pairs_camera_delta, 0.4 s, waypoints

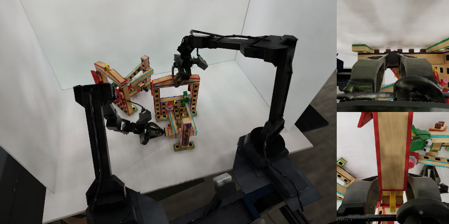R 34 -138 918, -25 66 71, 17 75 -64, 31. L -38 99 949, 86 21 46, -15 -76 63, 18. Camera 828, -1 -65 -76

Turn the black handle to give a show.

R: grip=-31 | L: position x=-6 y=-27 z=+22 rotation rx=-0.5 ry=-0.3 rz=-0.9 grip=-18
